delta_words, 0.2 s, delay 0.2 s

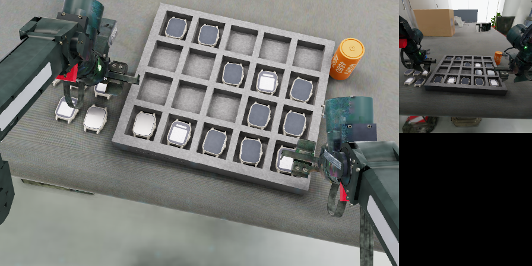R 220 753 221, 8 95 29, -97 0 26, 52. L -185 775 395, 6 97 23, -97 1 24, 38. Camera 803, 0 94 35, 100 0 0

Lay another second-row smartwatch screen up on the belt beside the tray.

R down 5 away 2 tipaway 0 L right 3 down 6 away 5 tipaway 1 tipright 1 open 14
